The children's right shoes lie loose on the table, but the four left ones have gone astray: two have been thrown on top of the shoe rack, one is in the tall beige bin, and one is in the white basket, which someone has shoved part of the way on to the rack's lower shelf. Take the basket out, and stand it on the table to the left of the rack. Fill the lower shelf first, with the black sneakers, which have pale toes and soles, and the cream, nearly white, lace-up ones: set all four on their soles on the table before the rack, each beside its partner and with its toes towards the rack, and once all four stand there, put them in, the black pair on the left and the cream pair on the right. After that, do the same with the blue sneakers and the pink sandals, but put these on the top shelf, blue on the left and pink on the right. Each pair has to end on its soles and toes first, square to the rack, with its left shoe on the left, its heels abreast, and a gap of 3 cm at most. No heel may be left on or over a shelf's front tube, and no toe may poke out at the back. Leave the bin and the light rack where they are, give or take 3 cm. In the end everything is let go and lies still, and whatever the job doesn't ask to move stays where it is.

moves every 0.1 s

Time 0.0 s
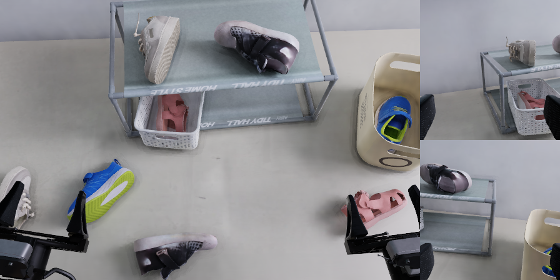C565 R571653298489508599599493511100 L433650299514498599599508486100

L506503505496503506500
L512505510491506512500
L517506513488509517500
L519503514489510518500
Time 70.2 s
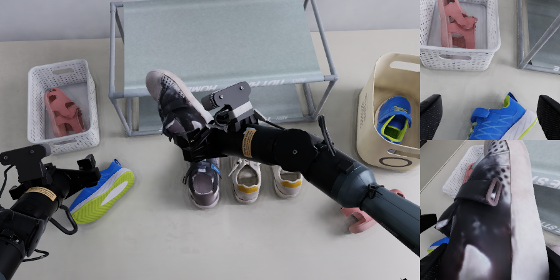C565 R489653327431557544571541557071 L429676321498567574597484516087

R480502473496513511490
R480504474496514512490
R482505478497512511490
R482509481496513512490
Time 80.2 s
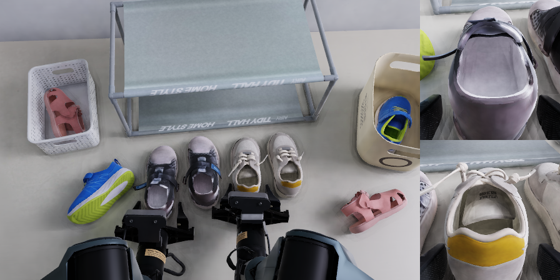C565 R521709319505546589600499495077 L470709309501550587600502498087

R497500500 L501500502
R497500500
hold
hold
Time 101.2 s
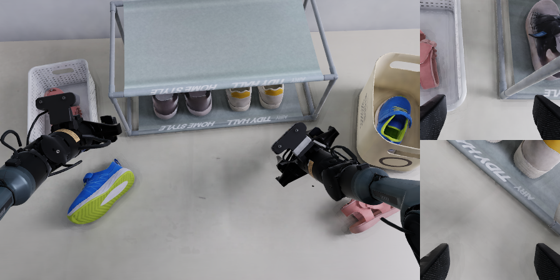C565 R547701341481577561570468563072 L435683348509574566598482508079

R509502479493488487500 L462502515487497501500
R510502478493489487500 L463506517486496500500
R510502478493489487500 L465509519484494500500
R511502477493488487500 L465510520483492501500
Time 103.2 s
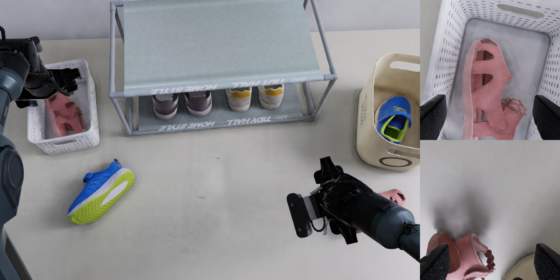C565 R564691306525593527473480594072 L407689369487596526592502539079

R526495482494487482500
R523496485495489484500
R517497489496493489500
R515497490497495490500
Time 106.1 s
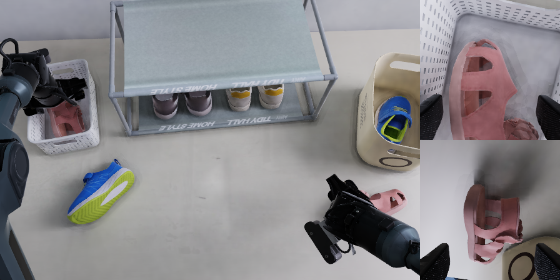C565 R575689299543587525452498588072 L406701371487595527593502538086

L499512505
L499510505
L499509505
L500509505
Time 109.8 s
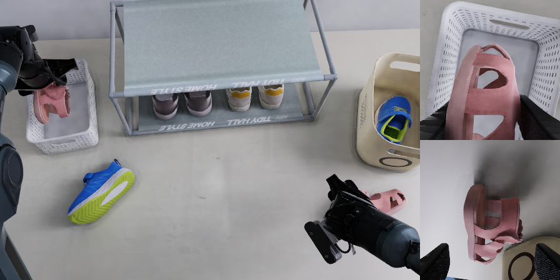C565 R575689299543587525452498588072 L407681371488595529593501537050

L530473473506498497490
L534485472506498497490
L534491474507498496490
L533491474508499496490
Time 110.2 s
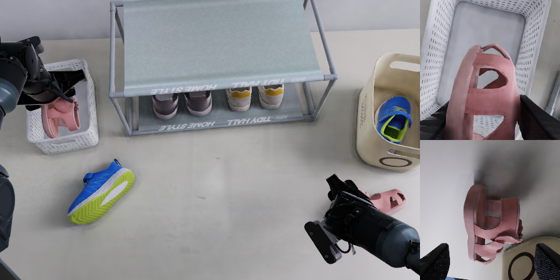C565 R575689299543587525452498588072 L416678359490595531592497539050

L532491473509499496490
L533492474510499496490
L534493474511499496490
L534494474511499496490
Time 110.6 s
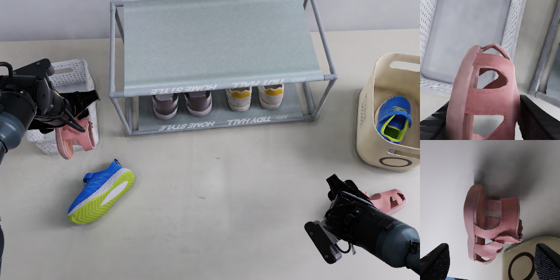C565 R575689299543587525452498588072 L426677347494592538591490539049

L524494485509499497490
L525494487509500497490
L530495486510501496490
L537496482511501495490
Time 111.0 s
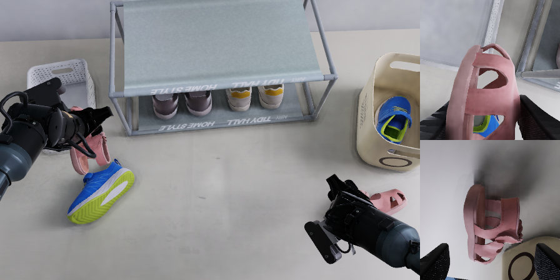C565 R575689299543587525452498588072 L434678340497590544591484539049

L527495489508501496490
L528496492509501495490
L534497492510503493490
L541499488511504492490
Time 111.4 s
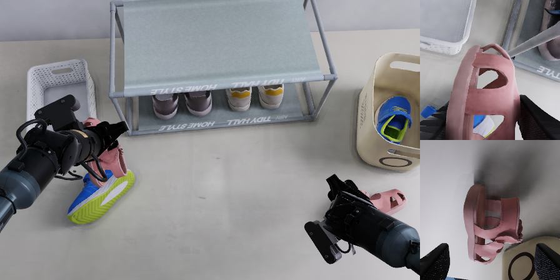C565 R575689299543587525452498588072 L443679334503587550590476536049

L531498493508503494490
L532499498508503493490
L537502501509504492490
L544505500510506490490
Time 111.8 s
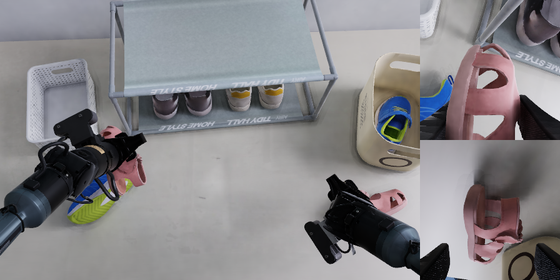C565 R575689299543587525452498588072 L453682331511583555589468531049

L533502501507504492490
L534502503506505492490
L539503505506506491490
L547505505506508489490
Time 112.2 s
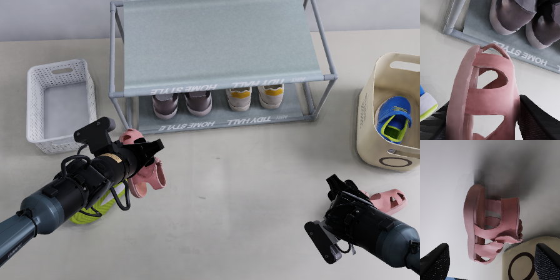C565 R575689299543587525452498588072 L464684331520578559587459525049

L536503504505506491490
L536502505504506491490
L541502507504507490490
L548503508504508489490
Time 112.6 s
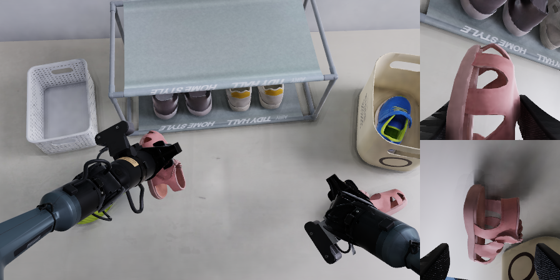C565 R575689299543587525452498588072 L474688331531575558585451519049

L537498508504507491490
L539495509504507490490
L543495511504507488490
L551496512504509487490
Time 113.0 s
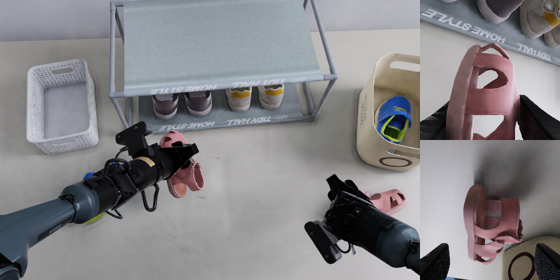C565 R575689299543587525452498588072 L485690333541571557581443513049

L540494509503507490490
L540493509503507490490
L544494509503508489490
L551495511503509488490
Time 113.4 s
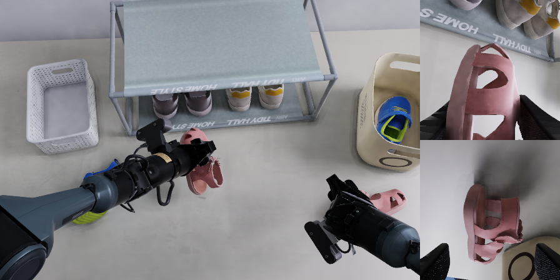C565 R575689299543587525452498588072 L496692335551567554576436508049

L539493508503507490490
L540493507503507490490
L544495508503508490490
L551496509503509488490
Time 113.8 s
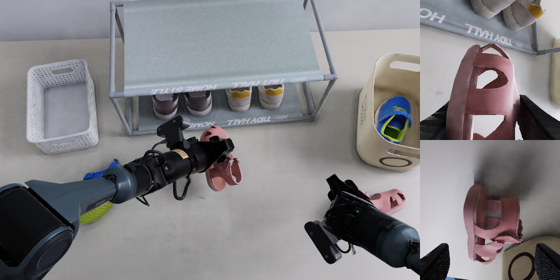C565 R575689299543587525452498588072 L508694338560562551571429503049

L539494506503507491490
L539494505502507490490
L542496506502507490490
L545497507502507489490
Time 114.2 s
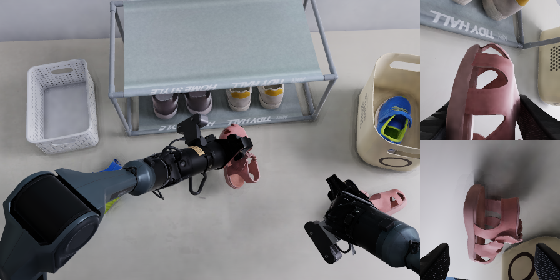C565 R575689299543587525452498588072 L518696340567557547565424499049

L539495505503507490490
L530498503503505492490
L524501502503504494490
L520503501503504495490
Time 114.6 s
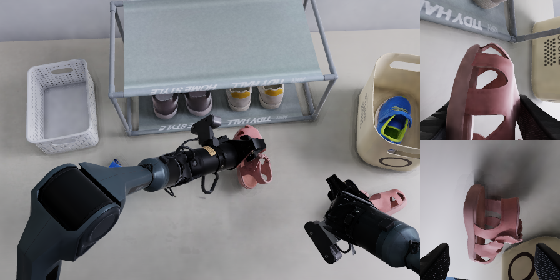C565 R575689299543587525452498588072 L525700340572553544561421496049

L518501501503503495490
L516498502503502495490
L516496502503502495490
L515496501503502496490
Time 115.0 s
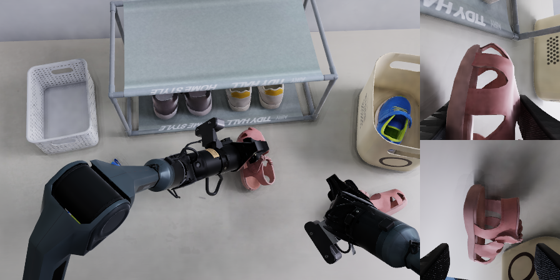C565 R575689299543587525452498588072 L527703341574552544559419496049

L515497501502503496490
L514499500502503496490
L513498500502502497490
L510498499502502498490
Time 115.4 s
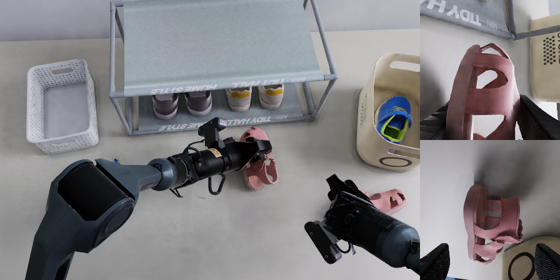C565 R575689299543587525452498588072 L529703341575549544557418495049

L509498498
L509498498
L509498498
L509498498
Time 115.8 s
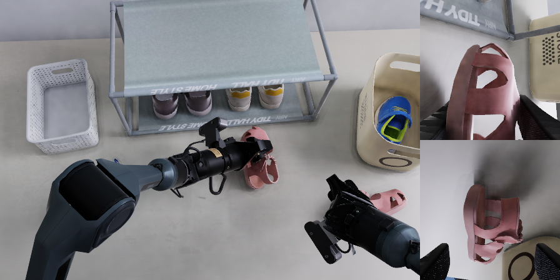C565 R575689299543587525452498588072 L530703341576549544556418494049

L507498498
L505499498
L503499498
L502499498
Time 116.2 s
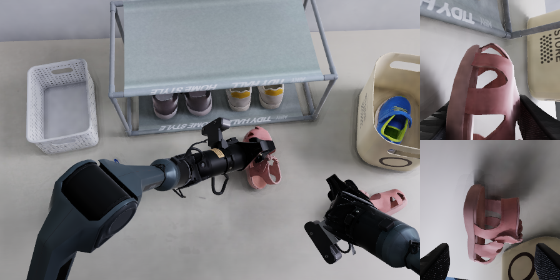C565 R575689299543587525452498588072 L531703341576548543556417493049

hold
hold
hold
hold
hold
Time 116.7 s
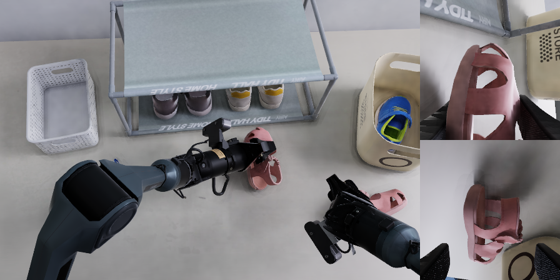C565 R575689299543587525452498588072 L532703341576548543556417493049

R500500500500500500527 L499500500500500500523
R500500500500500500527 L499500500500500500523
R500500500500500500514 L499500500500500500518
hold
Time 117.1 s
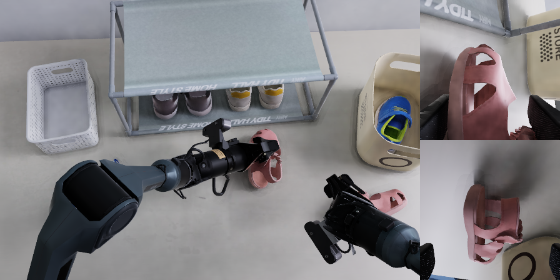C565 R575689299543587525452498588098 L532703341577548543556417493070

hold
hold
hold
L486499497
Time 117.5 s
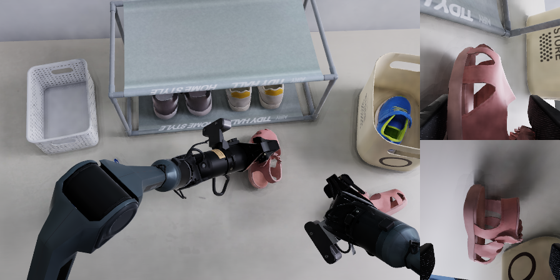C565 R575689299543587525452498588098 L531703340577548543556417493070

L472498493
L463491489500500501500
L459485489501499503500
L464482489501500503500
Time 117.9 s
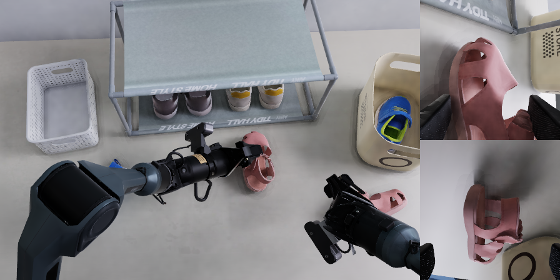C565 R575689299543587525452498588098 L520701336576550542557418494070

L469482484504500509500
L471485480505499515500
L471493478505498521500
L472499476505498524500
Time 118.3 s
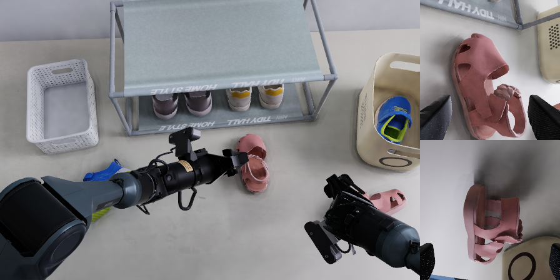C565 R575689299543587525452498588098 L511696330568558545569429488070

L472502476503499524500
L470502477502500524500
L468500478500502524500
L466499478499503524500
